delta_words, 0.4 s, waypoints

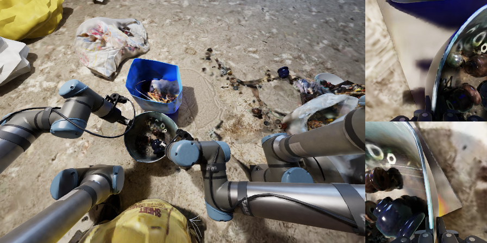R -67 642 72, -23 96 15, 80 28 -54, 8. L -284 632 204, 31 94 -11, 88 -33 -33, 9. Camera 761, 0 94 34, 100 0 0

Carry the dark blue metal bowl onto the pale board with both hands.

R down 1 away 1 tipaway 1 cw 1 open 19 L right 1 down 2 near 2 tipnear 1 open 18
